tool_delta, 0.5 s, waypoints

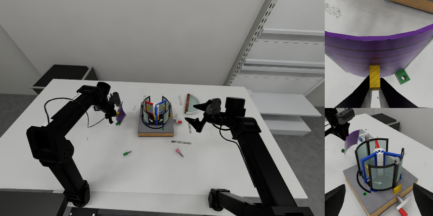R 152 484 380, -76 38 52, 57 1 82, 87. L -255 625 464, 21 95 24, 36 15 -92, 10. Camera 739, 3 77 64, 100 -3 0

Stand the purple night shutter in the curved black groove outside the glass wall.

R500500500500500500501 L593561492491552481490
